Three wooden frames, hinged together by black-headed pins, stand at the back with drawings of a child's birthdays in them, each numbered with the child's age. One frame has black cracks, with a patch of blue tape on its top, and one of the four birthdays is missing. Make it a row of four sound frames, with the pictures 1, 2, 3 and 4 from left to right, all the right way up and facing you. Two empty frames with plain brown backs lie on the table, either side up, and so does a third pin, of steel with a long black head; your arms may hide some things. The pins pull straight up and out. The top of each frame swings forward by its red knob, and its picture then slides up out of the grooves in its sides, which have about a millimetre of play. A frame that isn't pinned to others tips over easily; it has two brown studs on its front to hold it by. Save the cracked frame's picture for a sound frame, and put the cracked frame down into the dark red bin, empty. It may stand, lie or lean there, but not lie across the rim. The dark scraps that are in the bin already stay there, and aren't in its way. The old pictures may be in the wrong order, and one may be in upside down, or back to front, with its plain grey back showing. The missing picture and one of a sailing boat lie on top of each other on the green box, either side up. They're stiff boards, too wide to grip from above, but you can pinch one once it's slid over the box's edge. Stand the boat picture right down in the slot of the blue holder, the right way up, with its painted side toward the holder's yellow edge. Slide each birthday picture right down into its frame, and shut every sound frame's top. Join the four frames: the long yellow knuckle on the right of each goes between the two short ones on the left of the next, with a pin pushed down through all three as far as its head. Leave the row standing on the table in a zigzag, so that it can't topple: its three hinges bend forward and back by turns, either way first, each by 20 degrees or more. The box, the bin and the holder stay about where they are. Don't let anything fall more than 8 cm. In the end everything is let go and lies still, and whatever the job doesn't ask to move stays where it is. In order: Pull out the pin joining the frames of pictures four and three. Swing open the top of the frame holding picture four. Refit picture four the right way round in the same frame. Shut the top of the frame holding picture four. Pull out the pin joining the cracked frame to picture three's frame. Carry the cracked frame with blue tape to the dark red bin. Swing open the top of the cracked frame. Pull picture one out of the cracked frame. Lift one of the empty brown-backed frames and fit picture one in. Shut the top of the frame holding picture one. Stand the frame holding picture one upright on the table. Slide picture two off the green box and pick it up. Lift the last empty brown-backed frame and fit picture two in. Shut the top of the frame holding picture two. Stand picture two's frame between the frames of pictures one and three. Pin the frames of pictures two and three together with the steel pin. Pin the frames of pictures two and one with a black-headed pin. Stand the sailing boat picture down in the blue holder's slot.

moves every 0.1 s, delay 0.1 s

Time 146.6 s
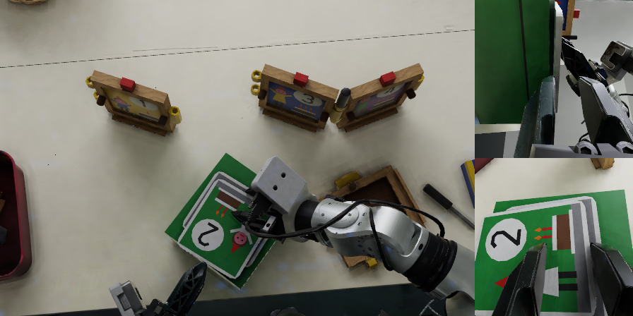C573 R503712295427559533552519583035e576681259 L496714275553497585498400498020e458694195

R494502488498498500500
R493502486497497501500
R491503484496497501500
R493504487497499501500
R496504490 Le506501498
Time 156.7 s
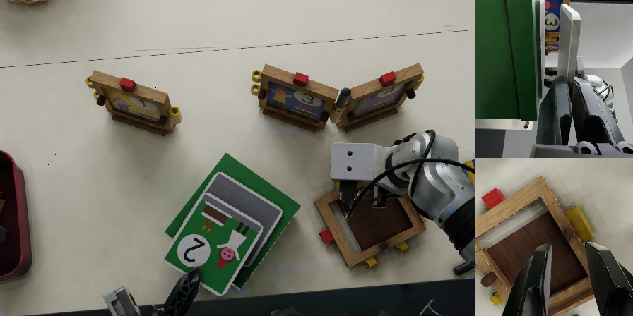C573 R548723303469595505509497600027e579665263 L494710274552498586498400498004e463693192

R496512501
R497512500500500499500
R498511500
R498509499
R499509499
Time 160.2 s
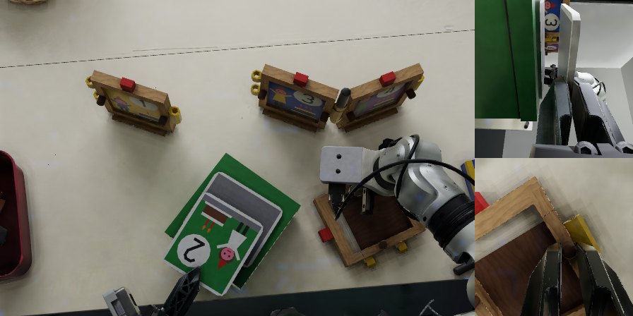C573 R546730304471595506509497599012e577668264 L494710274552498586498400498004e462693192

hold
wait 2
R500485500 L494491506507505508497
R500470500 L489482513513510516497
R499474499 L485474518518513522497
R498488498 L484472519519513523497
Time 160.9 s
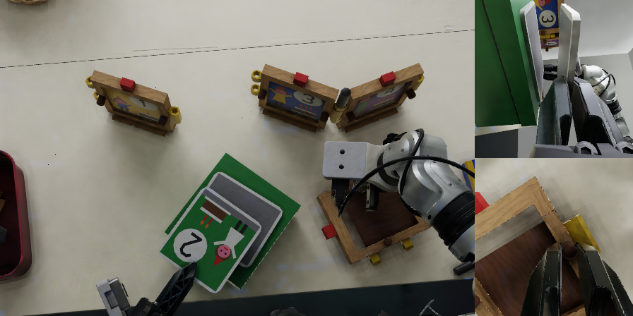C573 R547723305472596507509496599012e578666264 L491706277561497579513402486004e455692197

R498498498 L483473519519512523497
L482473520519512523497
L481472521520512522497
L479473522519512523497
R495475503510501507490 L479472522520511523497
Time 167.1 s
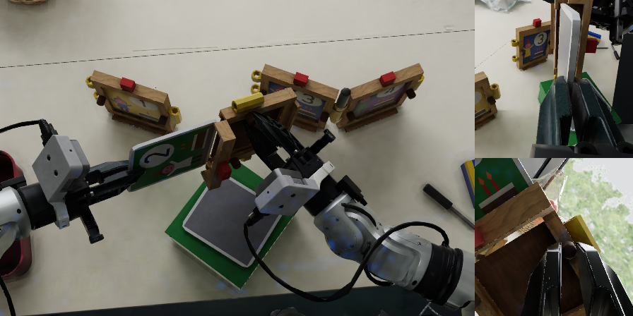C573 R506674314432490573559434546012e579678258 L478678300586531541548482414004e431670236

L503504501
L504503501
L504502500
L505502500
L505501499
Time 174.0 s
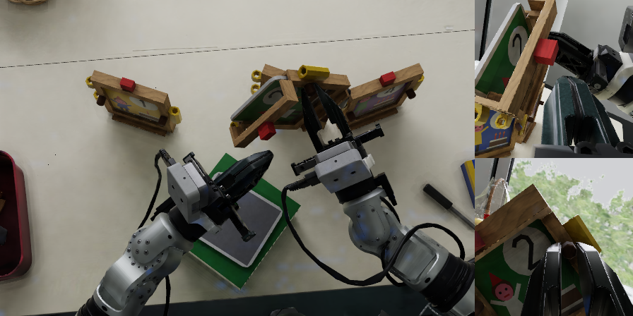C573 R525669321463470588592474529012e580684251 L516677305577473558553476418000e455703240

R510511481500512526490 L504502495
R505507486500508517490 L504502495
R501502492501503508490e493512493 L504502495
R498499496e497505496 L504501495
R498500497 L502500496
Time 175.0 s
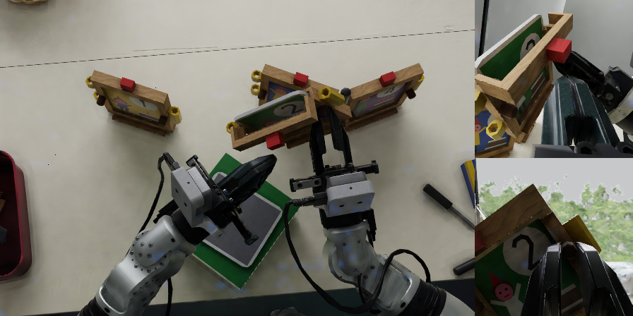C573 R529671317482464591598496518012e575692246 L517678304578473556551477417000e456703240

hold
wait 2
L506496505498500497500
L512492511496501494500
L504485511496501495500
L493482507498501497500
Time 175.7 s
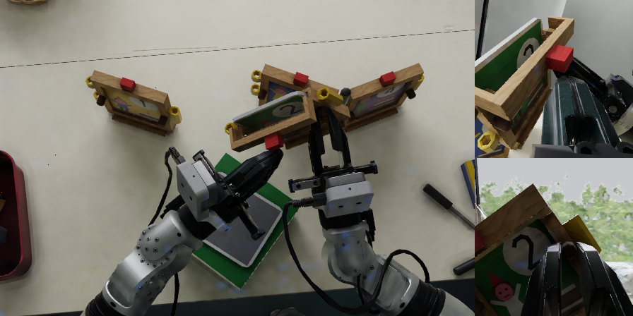C573 R528671317481464591598496519012e575693246 L519676306578471556550473417000e457703242

L484480509
L484476512
L487481514
L490488514
L492493513
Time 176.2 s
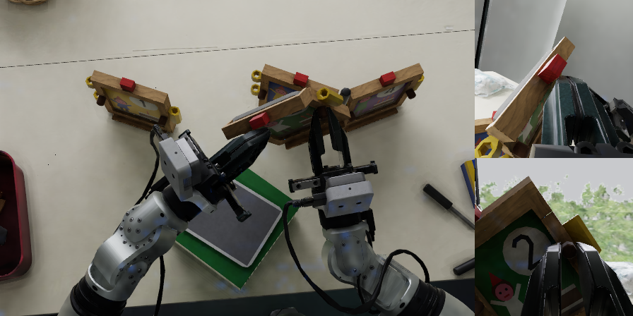C573 R528671317481464591598496518012e575693246 L514669310578471556549472417000e455700247

L494494511
L495495510
L496495509
L496495510
L496495509
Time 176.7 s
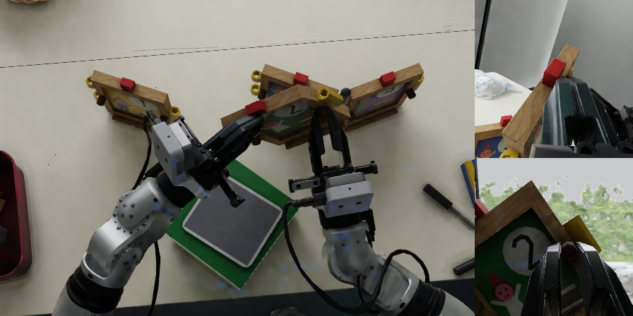C573 R528671317481464591598496518012e575693246 L513668314578471556548471417000e455698249

L496496507
L497497504
L497496503
L497496503
L497496503
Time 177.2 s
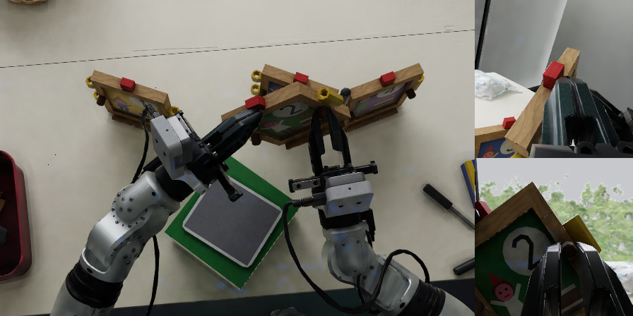C573 R529671317481464591598496518012e575693246 L512668315578471555548471417000e455698250

L497496503
L497496503
L497497502
L498497502
L498498502
L498498502
L498499502
L498499502
L499499501
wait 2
L491502490496498498514
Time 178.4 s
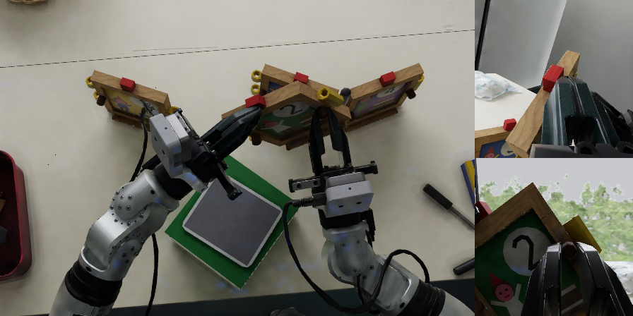C573 R529671317482464591598496518012e575693247 L512667315578471555548471417000e455698249

L484506480491497496507
R498495501509503499490 L486514479483496492510
R495490503519506499490 L498519481478499490505
R493488499526508498490 L504521484476500488513
R493488493528508497490 L505524486474500488509
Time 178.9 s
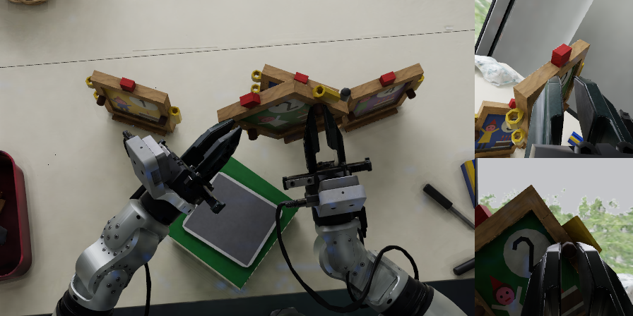C573 R527669317485452586599495515012e572695247 L505672311568475568552451430014e453701242

R494490472524506497490 L505525486474500487509
R495492455520505498490 L506524486474500487505
R497495464512503499490 L506524486474500487500
R497494482506501500490 L506523485474500487500
R499497496 L507515487483501491500
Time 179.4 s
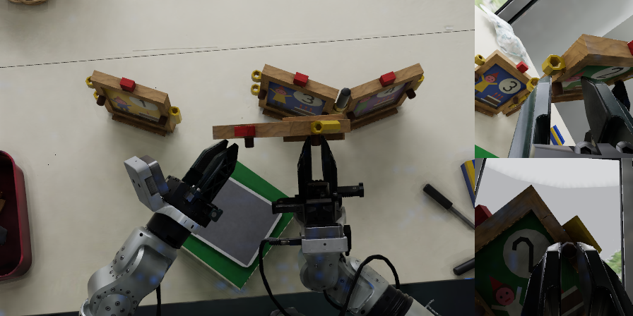C573 R526665305490429570599490504012e567699244 L504682308559490580542419460024e457705235

L508506490493503495500
R500502500 L509502492499504498500
R500503501 L510502492500504499500
R500502500 L510502492500504499500
R500502501 L510502492500505499500
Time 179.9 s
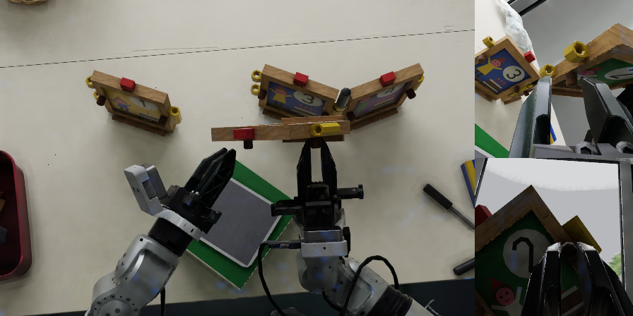C573 R526664304490428569599491504012e567700244 L504685307556495582538413469024e459706233

L508501493500504500500
L505501496
L503500497
hold
hold
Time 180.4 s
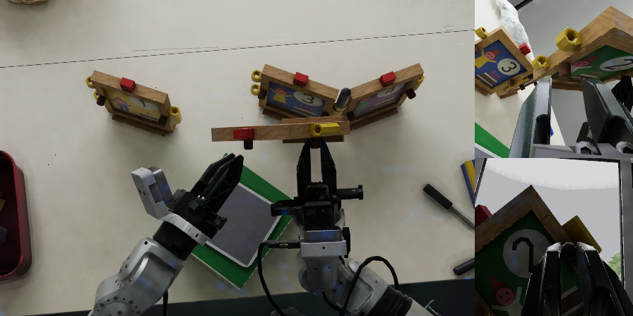C573 R525665305490429570599490504012e567700244 L506685305559495580537413467024e459706233

hold
hold
L503500504499500499500
L507500507498501498500
L508501508497501498500
L507502508497500499500
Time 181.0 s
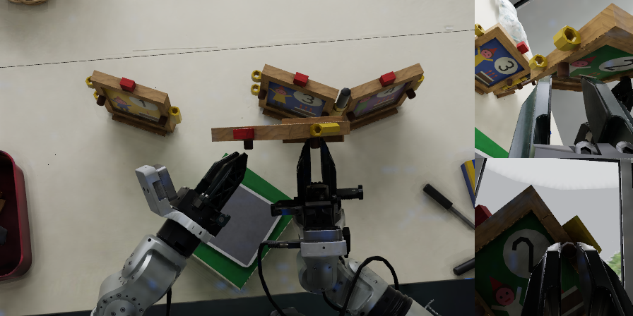C573 R525665305490429570599490504012e567700244 L507685306560495580535412468024e460706234

L506501507498500499500
L505500508
L505500508
L504500507
L502500505
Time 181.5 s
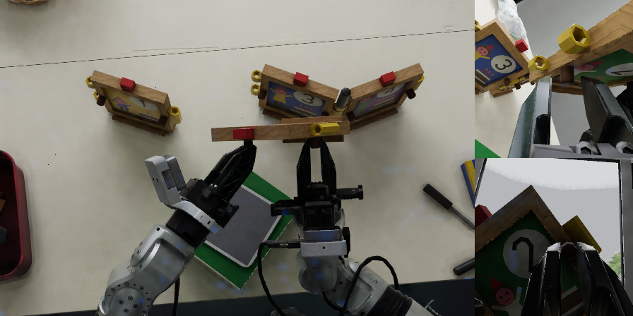C573 R525665305490429570599490504012e567700244 L510685309561496579533410470024e462706237

L500499504
L499498503
L499498502
L499499502500499500476
L499498502500499500476
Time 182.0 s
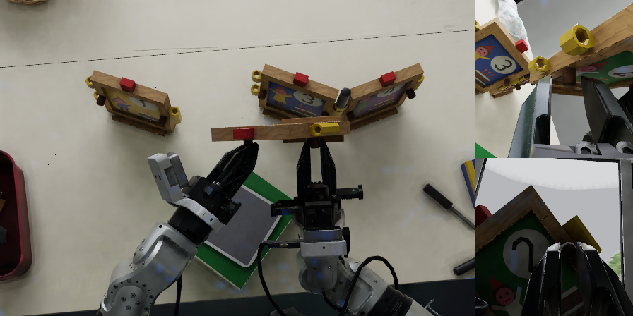C573 R525665305490429570599490504012e567700244 L511685309561496579533410471018e462706238

L499499502500499500488
L499499502500499500490
L499499501500499500489
L499500501500499500489
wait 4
L499500501500500500514
L498499501500500500508
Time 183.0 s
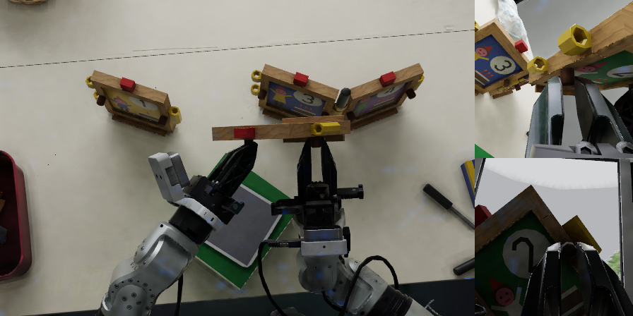C573 R526665305491429570599491504012e567700244 L511685310560497580534410471013e463706238

L499499501500500500506
L503500498
L503501497
L503501497
L503500497500502500480
L503500498500502500480
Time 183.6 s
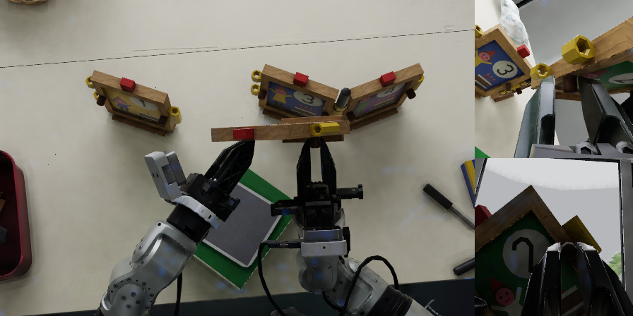C573 R525665305490429570599490504012e567700244 L510685310559496581534410471014e463706238

L502500498500501500487
L502500499500501500487
L502500499500501500487
L502500499
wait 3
L501500499500500500514
L502500498500499499506
L501500498
L497500501
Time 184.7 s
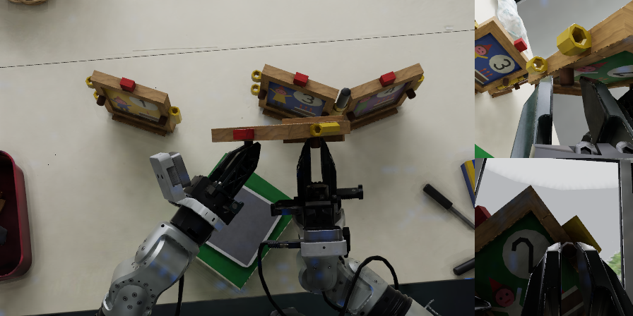C573 R526665305490429570599491504011e567700244 L512685309561497579533410471021e463706238

L496501502
L496501502
L496501502500498500480
L496501502500498500480
L497499502500499500489
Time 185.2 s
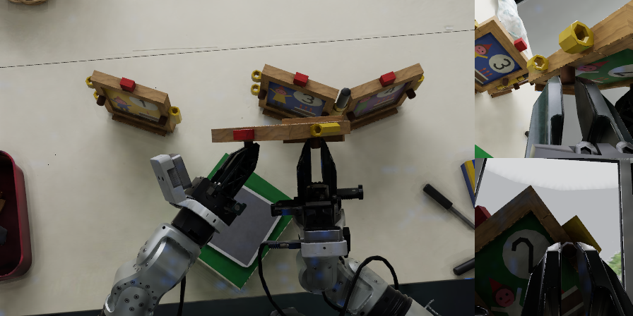C573 R526665304490429569599491504011e567700244 L511685309560497580533410471011e463707238

L497499502500499500490
L497499502500499500490
L497499502
L498499502
L498499501
L498499501
L498499501
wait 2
L498499500500499500514
L497499500500499500509
L498499499500500500506
L505503495500503501500
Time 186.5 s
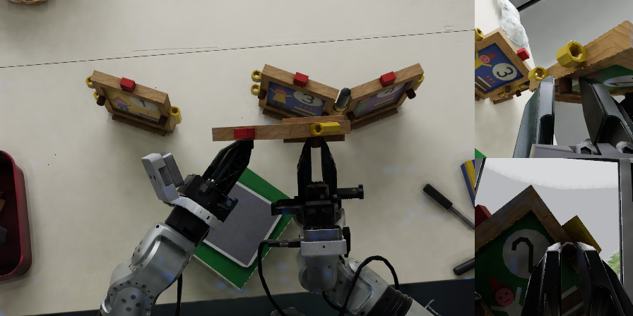C573 R526665305491429570599490503011e567700244 L509684310557496582533410472020e463706238

R499499499 L506504495500503501500
L506504496500503501500
L506504496499503501480
L506505496499503501480
L505504497499502501485
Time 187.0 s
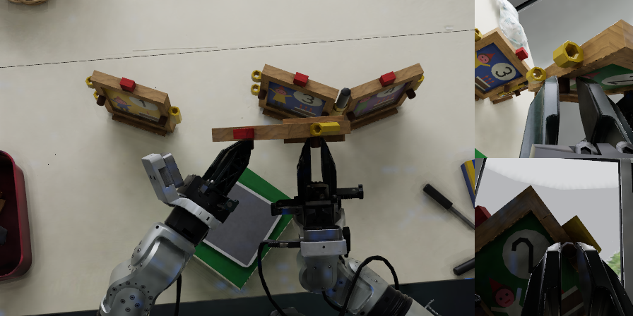C573 R526665305490429570599490504012e567700244 L509684310558495582534410471015e463706238

L504503497499502500486
L503502498499502500486
L502501498
hold
hold
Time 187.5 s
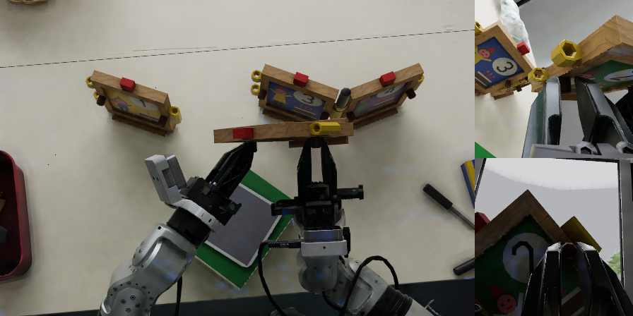C573 R526665305491429570599491504011e567700244 L510685309559497581534410472013e463706237

hold
hold
L499498501501500500490
L500498501501500500491
L500498501501500500491
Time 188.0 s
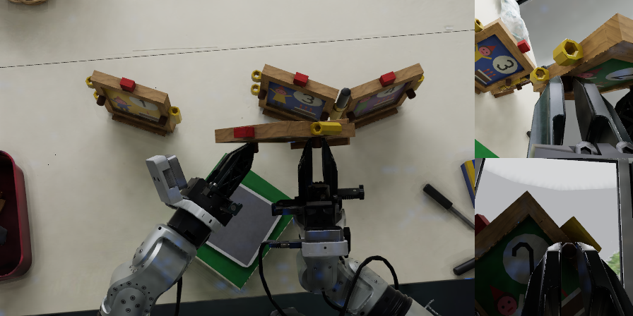C573 R526665305491429569600491504011e567700244 L510686309560497580534410472010e463706237

L500498501501500500515
L500498501501500500515
L500499500501499500512
L499502500
L499502501
L499502500
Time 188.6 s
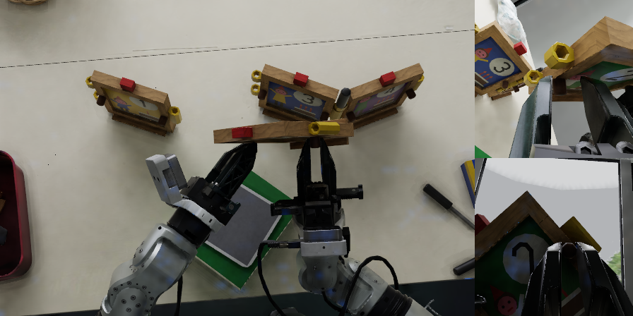C573 R525665305490429570599490504011e567700244 L510684309560495580533410471023e463706237

L499502500
hold
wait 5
L501501500498501499500
L502502500497501498500
L503503499496501497500
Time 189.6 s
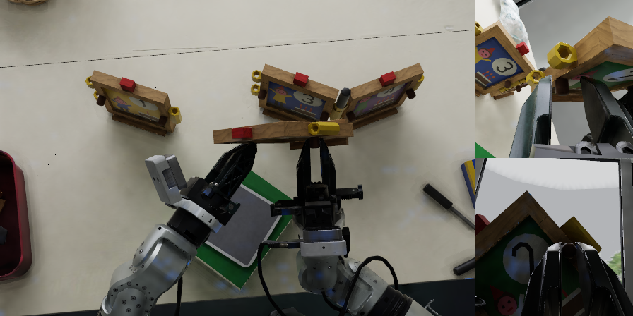C573 R525665305490429570599490504011e567700244 L510685309559497580533410472023e463707237

L503503500496501497500
L503504500496501497500
L503504500496501496500
L504503500496501496500
L504504500496502496500
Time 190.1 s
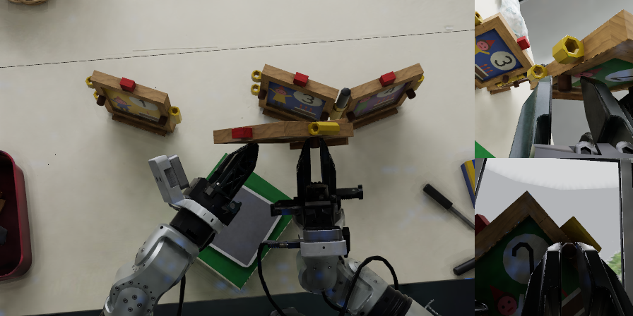C573 R525665305490429570599490504011e567700244 L511686309560498580529407476023e464707237

L503503500497501498500
L502502499
hold
hold
hold
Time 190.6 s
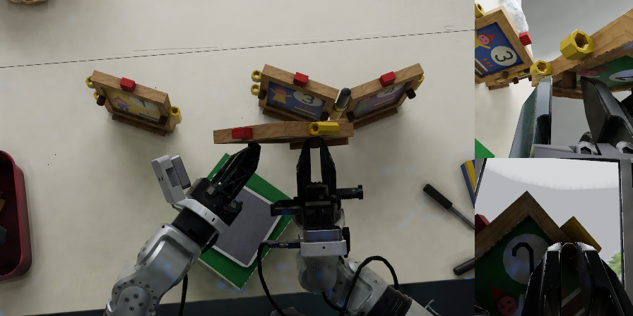C573 R525665305490429570599490504011e567700244 L512687309560499580527406478023e464707237

hold
L501499500
L501498500
hold
L501498500
L501498500500501499477
L501498500500501499477
L500499500500500500489
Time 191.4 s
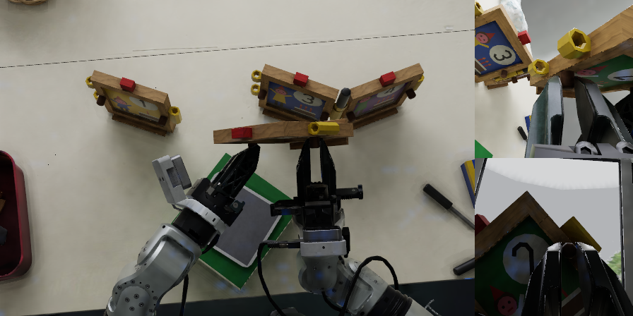C573 R525665305490429570599490504011e567700244 L512687309560499580526406479012e465707237

L500499500500500500489
L500499500500500500489
hold
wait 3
R500500500501500500514
R500500500500500500514
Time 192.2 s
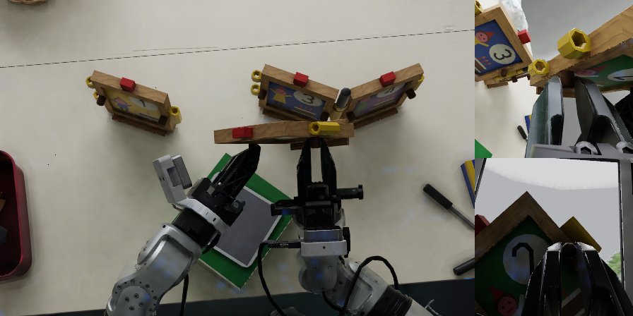C573 R526665305491429570599491504012e567700244 L512687309561499580526406479011e465707237

R499500500500500499512
hold
hold
hold
hold
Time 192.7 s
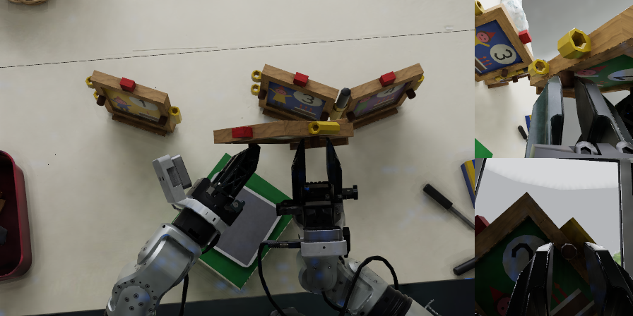C573 R526665305490429570599490504024e569699243 L512687309561499580526406479011e465707237

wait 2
R504510491497499499500
R509521483494497499500
R514521485488494498500
R516514493484492498500
R519509501480491499500
R521509505479492499500
